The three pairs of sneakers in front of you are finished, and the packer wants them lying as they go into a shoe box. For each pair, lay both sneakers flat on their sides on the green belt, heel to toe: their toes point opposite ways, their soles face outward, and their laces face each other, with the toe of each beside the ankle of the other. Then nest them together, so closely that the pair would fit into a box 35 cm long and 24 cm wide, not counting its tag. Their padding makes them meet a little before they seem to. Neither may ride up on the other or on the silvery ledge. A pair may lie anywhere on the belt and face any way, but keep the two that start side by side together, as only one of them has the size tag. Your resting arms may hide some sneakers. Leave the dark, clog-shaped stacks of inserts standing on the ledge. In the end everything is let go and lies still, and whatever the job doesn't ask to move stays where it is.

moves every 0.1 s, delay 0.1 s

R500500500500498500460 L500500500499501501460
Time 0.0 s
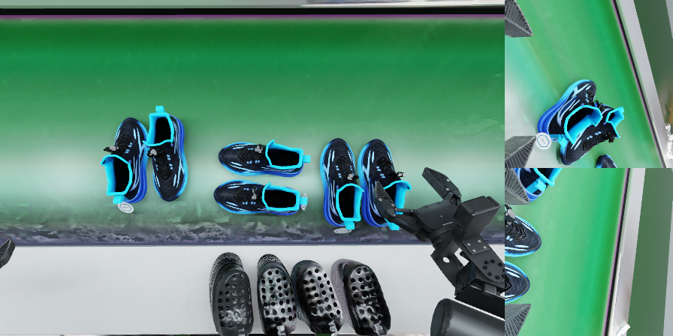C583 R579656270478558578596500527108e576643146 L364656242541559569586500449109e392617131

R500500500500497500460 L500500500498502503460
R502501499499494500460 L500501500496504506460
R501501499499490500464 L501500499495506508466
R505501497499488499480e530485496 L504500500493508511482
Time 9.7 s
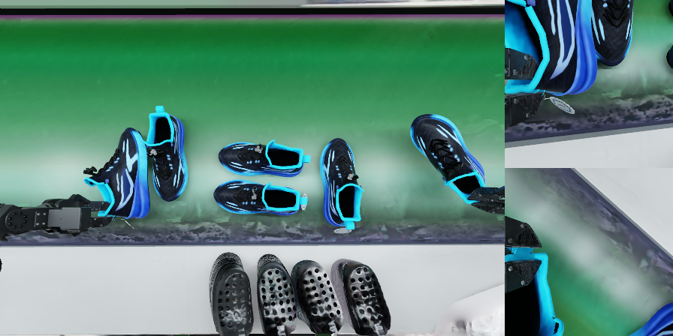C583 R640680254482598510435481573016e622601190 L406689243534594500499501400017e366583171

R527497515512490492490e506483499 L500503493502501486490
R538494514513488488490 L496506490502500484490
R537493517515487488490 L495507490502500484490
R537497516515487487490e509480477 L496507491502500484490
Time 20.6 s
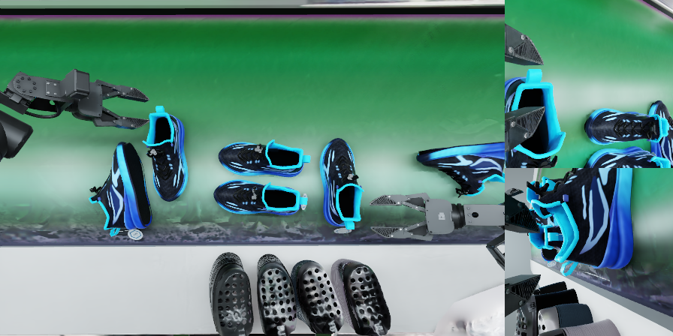C583 R571674241413549498499494400053e626579194 L433675309570571508504507400053e393593229

R497500499
R497500499
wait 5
R494509499500499500500 L504509501
R488518498 L507518502499500501500
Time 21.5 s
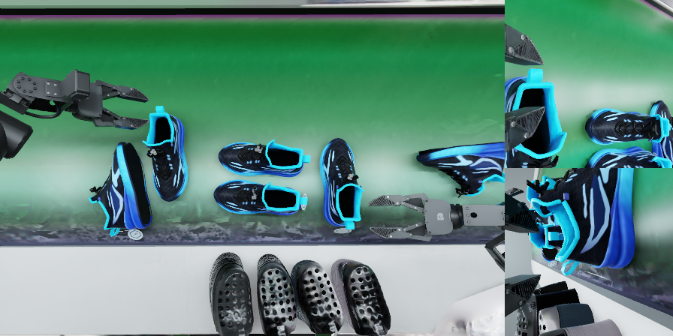C583 R569675241413549498499495400053e625580195 L432676309570571508504507400053e394593229

R487522496 L510523500
R489521495499498500500 L510520500
R491517496 L508518500
R492513498 L507514501
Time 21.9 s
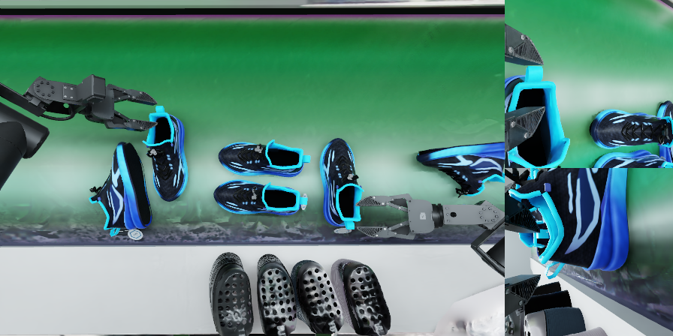C583 R564682240413549497501495400053e622583203 L435683310569572507504506400053e398599231

R494510498 L505511501
R495508499 L504509500
R497507499 L504507500
R497505499 L504505500
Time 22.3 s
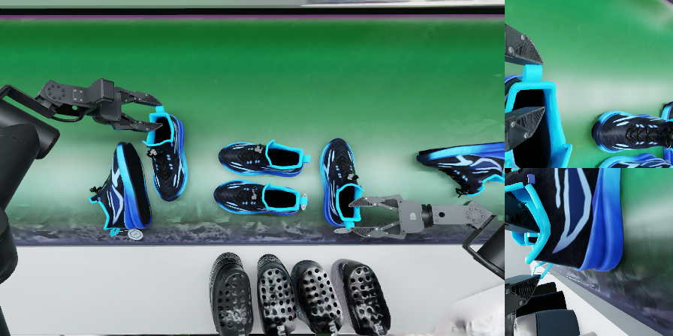C583 R562686240413549496501494400053e621585206 L437688310569572507504506400053e402603232

R498504500 L503504500
R498504500 L503505500
R498504501 L503505500
R498504500 L504504500e501503499
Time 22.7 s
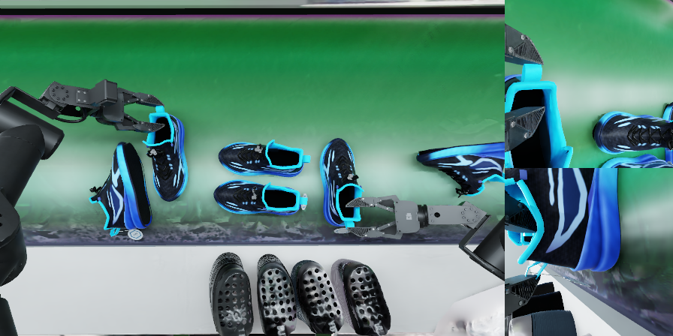C583 R561688239413549496501494400053e620587207 L438689310569572507504506400053e404605233

R499502501500500500460 L502502500500499499460
R500501500500500500460 L502500500500499499460
R501500501500500500460 L501500499500500500460
R501500501500500500473 L501500500500500500474
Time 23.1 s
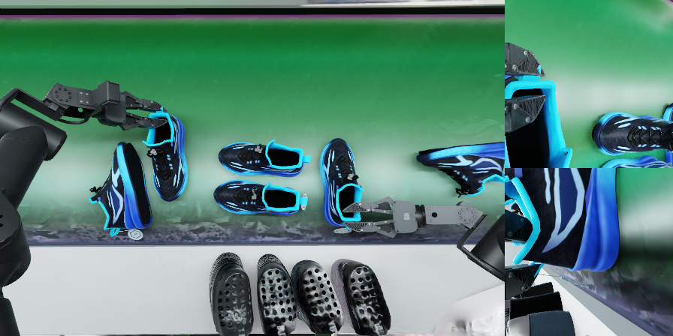C583 R560688239413549496501494400026e619587208 L439690310569572508504506400026e404606232

R501500500500499500483 L500500500500500500482
R501500500500499500483 L500500500500500500482
R500500500500500500483 L500500500500500500483
hold
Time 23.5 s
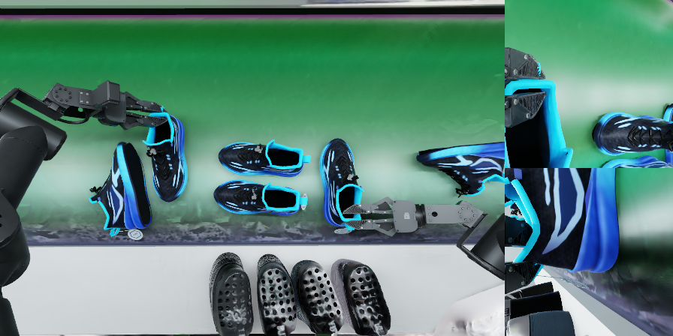C583 R560688239413549496502494400017e619587208 L439690310569572508504506400018e404605232

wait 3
R501496501 L500496500
R501492502 L500493500
R504483505 L498483500500500501490
R505475508 L496474501499500502490
R509465514502501499490 L492463501498500504490
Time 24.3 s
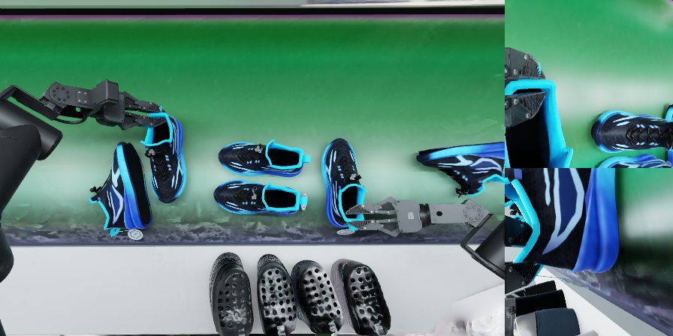C583 R562685239413549495502492400017e621584205 L438687309568573507505505400018e399600232

R511458519502502499490 L491457501497500506490
R513455523503504498490 L489453501497501508490
R507469519503504499490 L494469502499501505490
R504470519503504499490 L493469502499500505490
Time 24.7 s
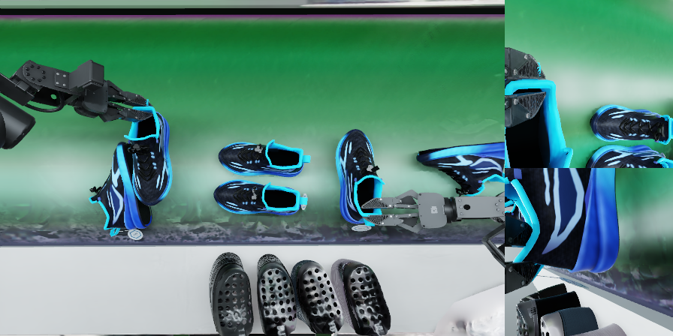C583 R567672244415552497499492400017e626576194 L434673309561579503504501400018e392585230

R505476513501503498490 L494482498498500504490
R510472517501506495490e493454513 L492470502498501505490
R516469519500509492490 L487466498495501509490
R519476515498511488490 L483459501495501512490
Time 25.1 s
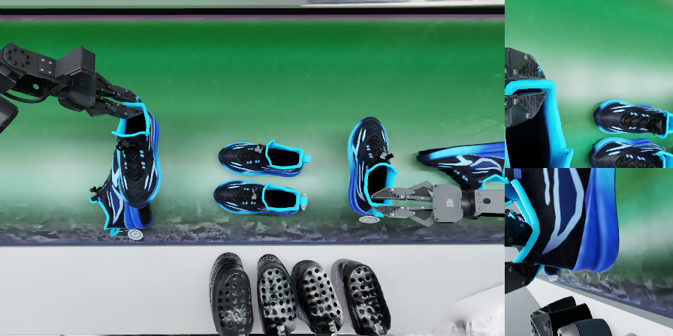C583 R570662250417556505490493401017e625566192 L430664307554584498504495400018e391578229

R517483512497513487490 L482461501495502512490
R509490506498507492490 L490477501498502507490
R509494506498508492490 L488484501498501508490
R512496510496513489490 L481487497495502512490
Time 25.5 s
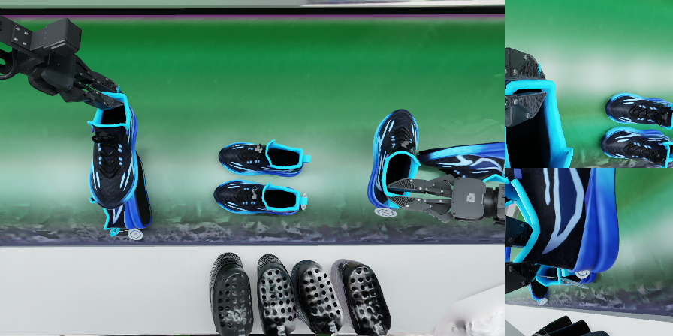C583 R576657255428568514473492404017e619547196 L424652307542590491503489401018e392568230

R515495511495514487490 L480487499495503514490
R514496510495513488490 L478491500496503514490
R514498508495514488490 L477497498496503514490
R514498508494514488490 L476498498496503514490
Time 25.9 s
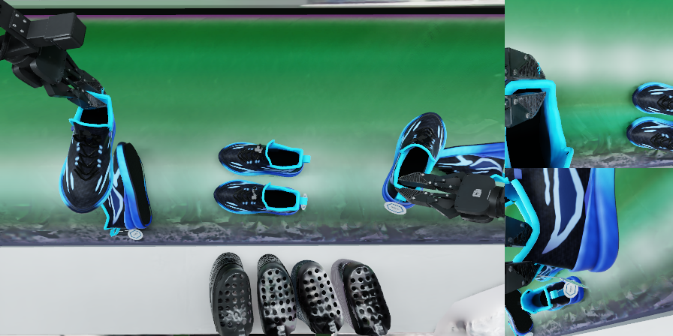C583 R582657259445580523452492413017e611535198 L415649305524596483501482402018e397564233

R513497507493513489490 L477498497497503514490
R513498507493514489490 L476498498498503515490
R514499505493514489490 L477498497498504515490
R513499504492513489490 L477498497498504515490
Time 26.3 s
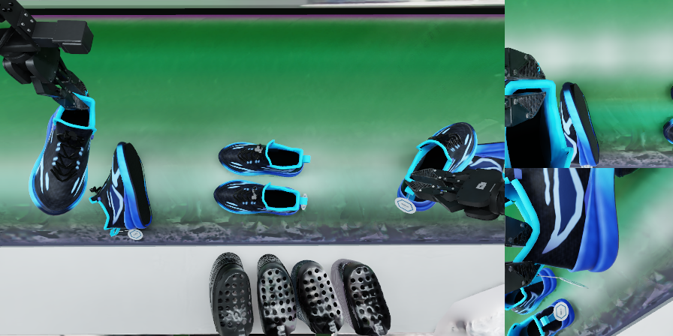C583 R588656261464590524433493426017e602526202 L405649304503597478501478403018e400562235

R514499504491513490490 L477498496499503515490
R513499503491513491490 L477498496501503515490
R516500503491514490490 L477499497501504515490
R516501503491514490490 L477500497501504515490
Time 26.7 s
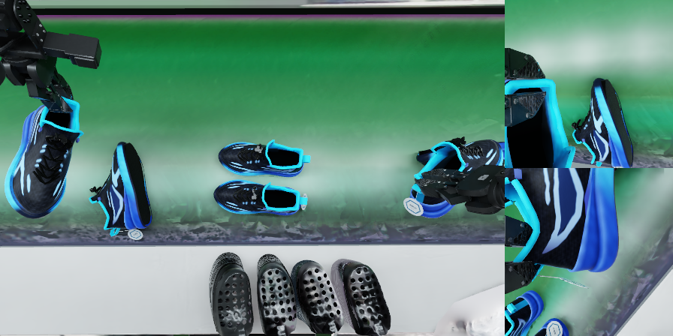C583 R594656262481597518418494444017e592522208 L395650302481595477501477403017e403559236

R516504502490514491490 L478509497502503515490
R515506501490514492490 L479516497502502514490
R515511500490513493490 L482524496501502513490
R515515499490513493490 L484531496501502512490
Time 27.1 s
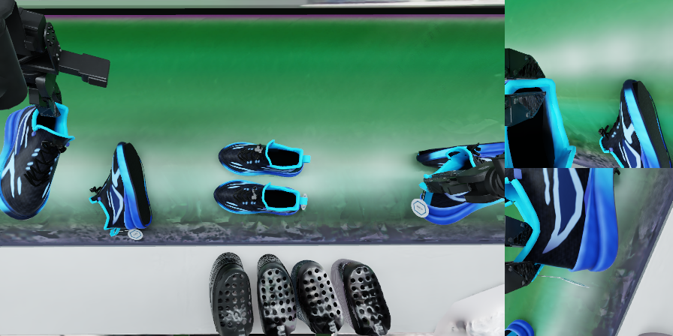C583 R599658261493599508408497461017e584522216 L388653302463591481502480402017e404558236

R511511500493508495490 L490524496501501507490e500515504
R510515500493508496490 L491525496500501506490e500518504
R512522499491511496490e501528523 L491530498501501506490
R511521498492508496490e504526519 L493528497501501506490
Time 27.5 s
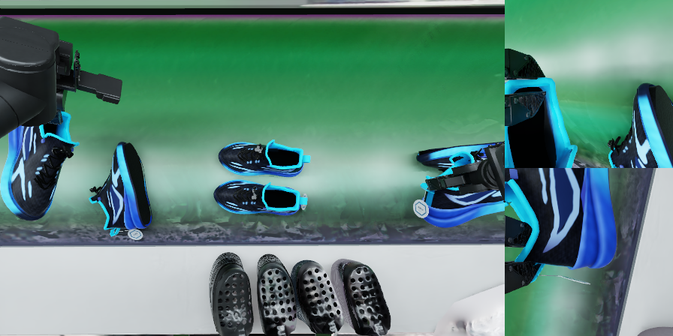C583 R604663260500600497403499477016e580529226 L382663301452586483503482402016e405563238

R509525498493509497490 L492527497501500506490
R511531497491511497490 L491531499501500506490
R511529495491509497490 L492529497500501505490
R511529496492508497490 L492528498500500505490
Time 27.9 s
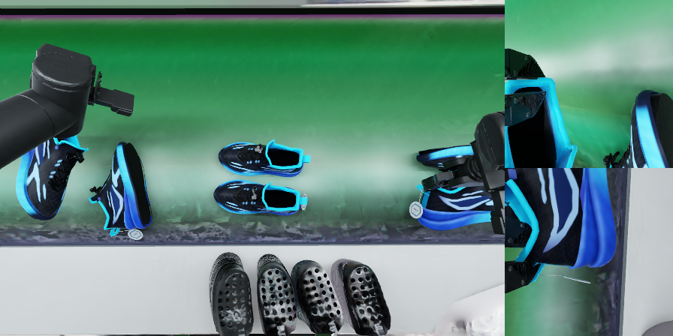C583 R608674259503598483400502494016e580543236 L379677300444582485503484401016e409573241

R510529497493508497490e505541514 L492527500501500505490
R509528496493507497490e506541511 L493528498501500505490
R504517498496505499490 L496516499500500503490
R504513499497503499490 L497512500500500502490
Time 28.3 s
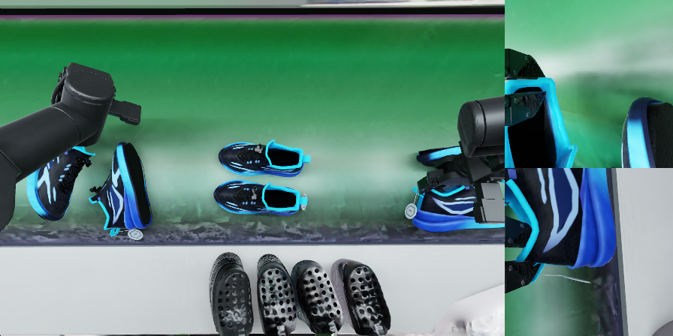C583 R611684257504596473400505504016e581558241 L376687299439578485504485401016e413582243

R505512499497504499490 L496511502501500502490
R504513498497504499490 L497513500501501503490
R503511498497502499490 L498511500
R503508499498501499490 L498509500
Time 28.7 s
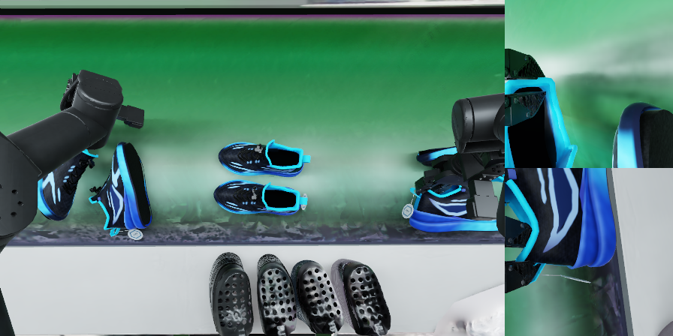C583 R613689257503595469401506510016e581566243 L375692299437577486504485401016e415587243

R502506500499501500490 L497506501501500501490
R502505500499502500490 L498504501
R503505499 L499504501500500502490
R503505498498501499490 L498504501
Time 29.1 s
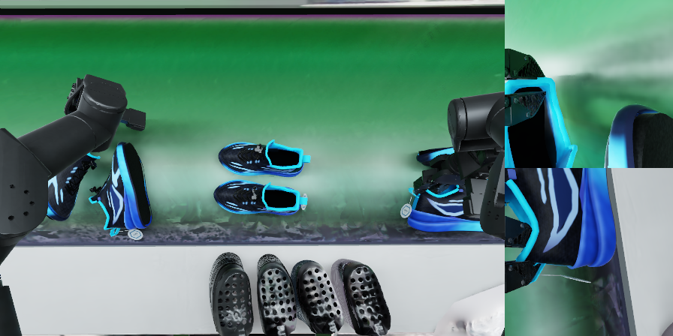C583 R613691257502595468401506511016e580570244 L375694299437576487504486401016e416590243

R502505499 L499505501
R501505500499501499490e504510499 L497503501
R500502500e505506498 L499501501
hold
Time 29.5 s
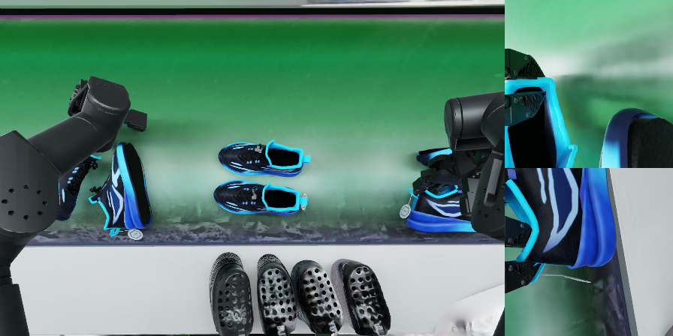C583 R613694256503594466401508513016e581574244 L374696299436575486504485401016e417593243

hold
R502499500
R502499500
hold
hold
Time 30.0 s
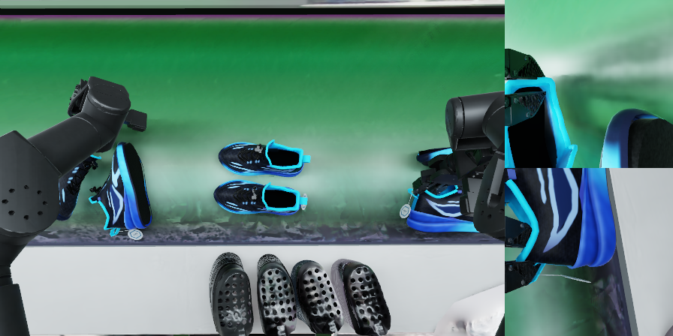C583 R614693256503594466401508513016e582575243 L374696299435575486504486401016e417593243

hold
R501504501499500501490 L500504501502501501490
R501508502 L501507502
R501514502500500502490 L502513499502501500490
R500515502 L502515500502501500490
R500514501500500502490 L501513498502501500490
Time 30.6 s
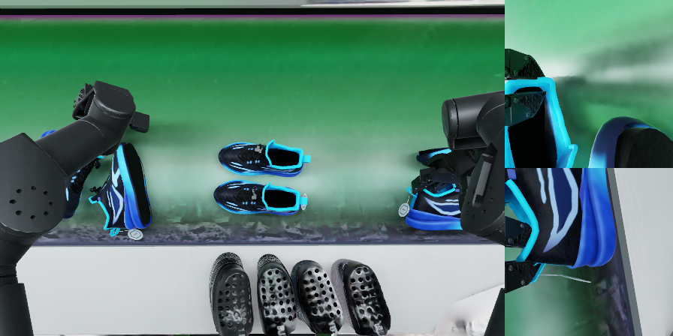C583 R614696257501594466401506513016e582579243 L375699300434575490503489401016e418595243

R500511500 L501511499
R500509501 L501509499
R500507501 L500508499
R499507501 L501507499
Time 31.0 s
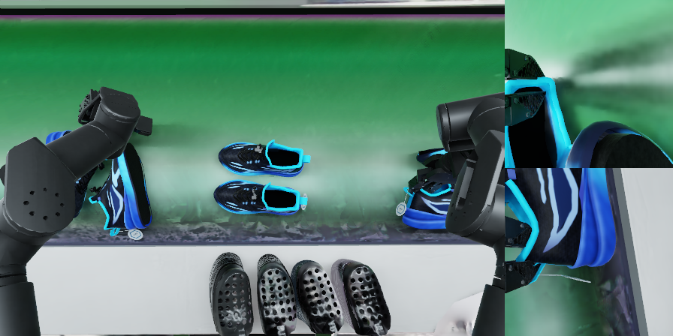C583 R615701258499594466401504514016e582586243 L375703300434575492502491400016e419598242

R498506501 L501508499500501500490
R498505501 L501507498
R498506501 L501508498
R498506501 L500509498
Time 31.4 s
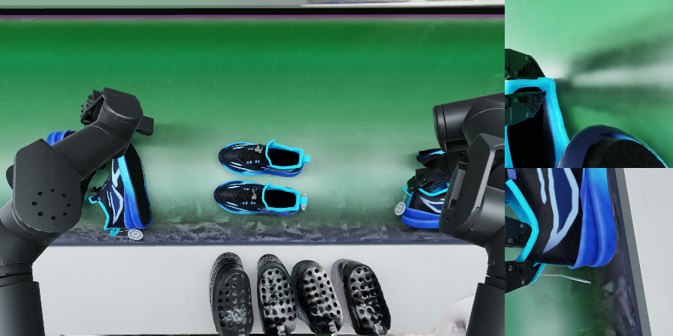C583 R615702258500594466401505514016e581589242 L375704301434575493502492400016e420600242

R498505500 L500508497
R498504500 L500507497
R498503499 L500506497
R498503499 L499506497
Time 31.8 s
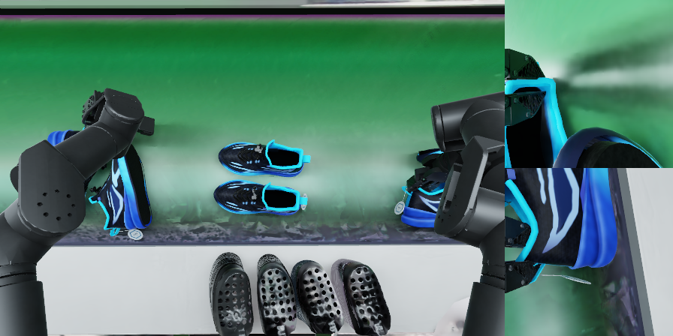C583 R615703259500594466401505514016e581591242 L376705301434574493502492400016e421601242

R498503499 L499505497
R498503499 L499505497
R498502499 L499505497
R498502499 L499505497
R498502499 L499505497
R498502499500499501528 L499505497500500500528
R498502499500499501528 L499505497500500500528
R497502498500500501524 L500504497499500500524
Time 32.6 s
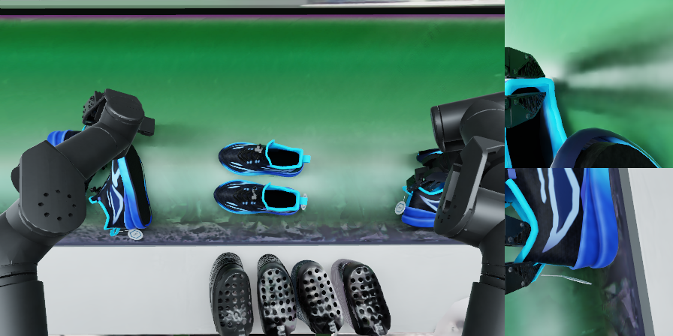C583 R615704259500594466401504513025e581591242 L375706301434575493501492400026e421601242

R498501500500500501510 L500502498500500500510
L500501499
L499501498
hold
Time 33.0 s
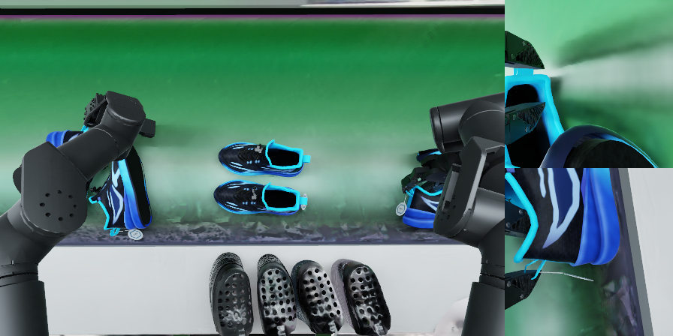C583 R614704258499594466401503513041e581591242 L376707300434575493501492400043e421602242

hold
R499496504500500500512 L503497501500500500511
R499493508500500500512 L505495502500500500511
R498486517500500500509 L511489504500500500508
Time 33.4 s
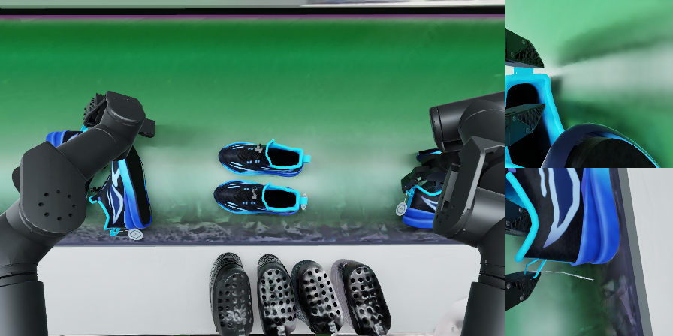C583 R614704258499594466401503513044e581591242 L376706300434575493501492400046e421601242

R497481521 L517485504
R488478519504499498500e499463508 L519479506500501499500
R480476512507498498500e506421510 L518476506500501498500
R462470509510500502500e511404502 L510474505501500496500
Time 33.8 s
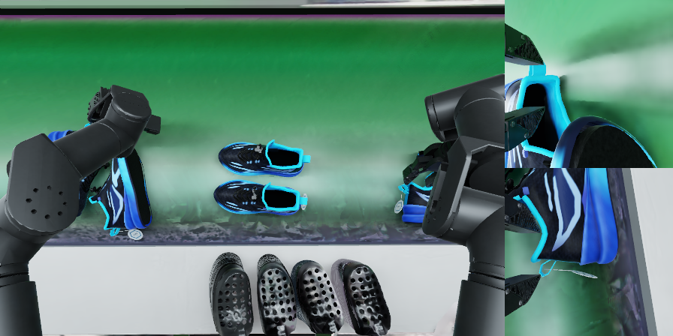C583 R613697264502594467401507511052e579589242 L382700301434575492501491400053e421595243

R460473504511500502500 L505475503501500495500
R462477496510500501500 L502474503501500494500
R475484497506500501500 L504483503501501496500e485484497
R476486497506500501500 L501482502501501495500e481483494
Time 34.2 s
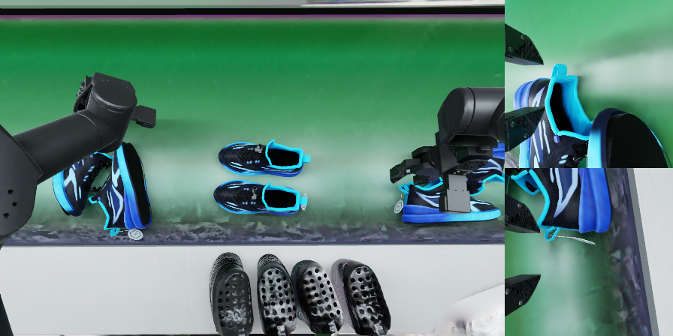C583 R599688265502598480401505511052e582558241 L383690302439579493501492400053e415584243

R473487496509500499500 L501480499500500493500
R465483492509499500500 L498471502502500492500
R475487495506499501500 L500479502502501494500
R475489495507500500500 L500481501501501493500
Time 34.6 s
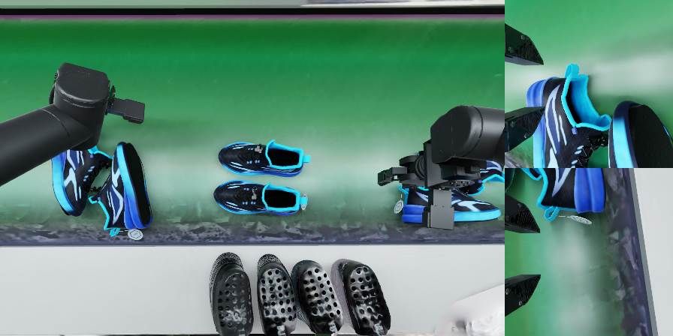C583 R589683262504599490401505510052e582545235 L383682301446584494500492400053e406576240

R470490495509500499500 L500480501500501492500
R463488491509499500500e507477482 L497474502502500491500
R474491496507499500500e507486487 L499482502502500493500
R471493495507499501500 L499486501501500493500
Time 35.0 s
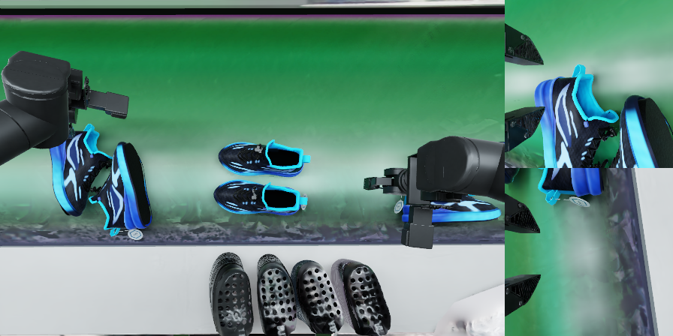C583 R578680260506600501401506510052e583536230 L382675301455589495498494400053e399569235

R467494495509499500500 L500488500500501492500
R460494491509499500500 L497485501501501491500
R473496493506499500500 L499489502502500493500
R472497493506498500500e502501499 L498493502502500493500
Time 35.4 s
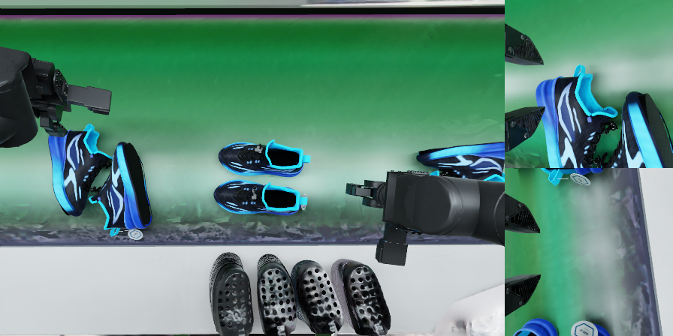C583 R567678258507599513401505510052e583533228 L381670301465594496497494400053e393566231

R468498495509499499500e501505503 L499496501501501491500
R459499489510498500500 L496495501501500491500
R472501490506498500500 L497495502501500494500
R472501489505498500500 L498497502501500493500
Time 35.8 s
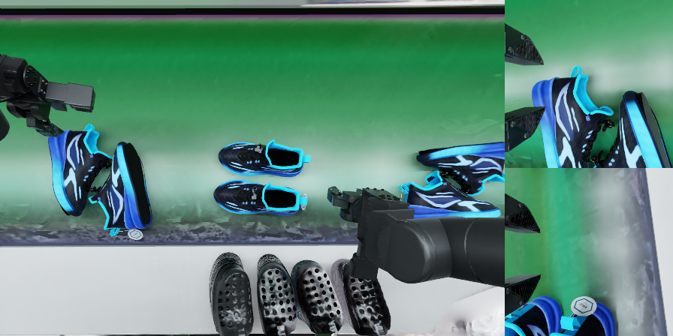C583 R556676257509596525401506510052e582534229 L380669300475597496496495400053e389565227

R468500493509499499500 L498499501501500491500
R460502487509498500500 L495499500501500491500
R471503488505498500500e489523518 L497500500501500494500
R475503489503498500500e490523516 L498500500501500495500
